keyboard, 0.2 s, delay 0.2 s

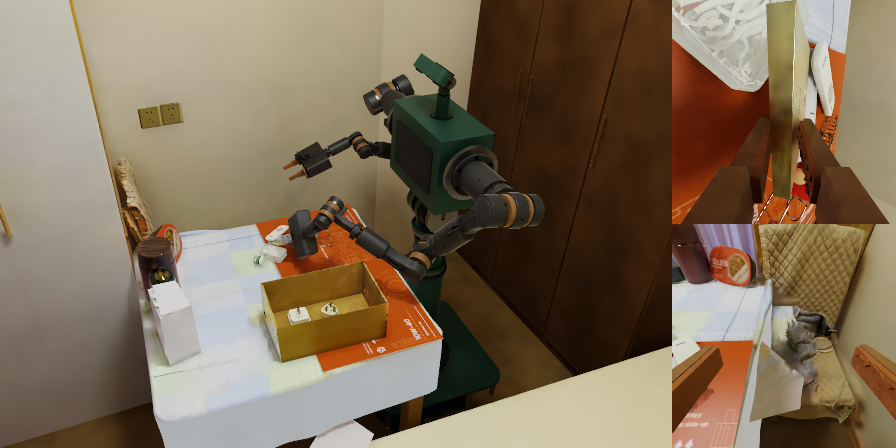R -172 1118 1973, -89 36 -29, -32 -1 95, 72. L -147 1212 1668, -38 69 61, -23 -71 66, 14. Camera 1270, 0 56 83, 100 0 0

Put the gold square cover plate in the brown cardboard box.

L> d1 r17 s3 x14
